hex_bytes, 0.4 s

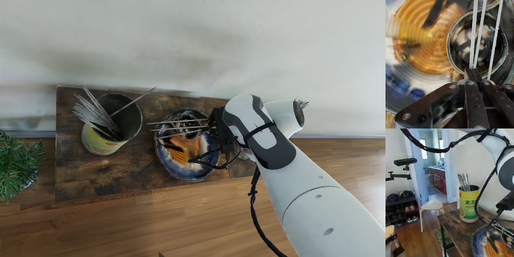R 428 668 219, -19 98 9, -29 -14 95, 3. Camera 769, 47 84 27, 87 -49 0

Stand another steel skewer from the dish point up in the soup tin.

AA59294AC63E9B4251FFF
